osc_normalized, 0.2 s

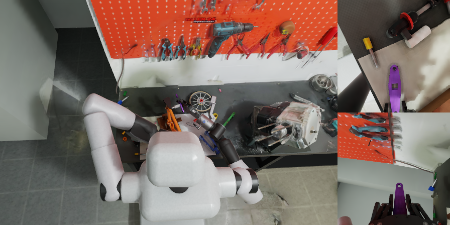R 455 -46 209, 65 74 14, 17 4 -98, 25. L 235 61 12, 0 0 -100, 94 -34 1, 28. Camera -117 42 1152, 47 -3 -88, -5 -100 1

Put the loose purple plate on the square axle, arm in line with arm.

[0.000, 0.000, 0.000, 0.000, 0.000, 0.000, 1.00, 0.003, -0.003, -0.005, -0.005, 0.001, -0.005, 0.81]
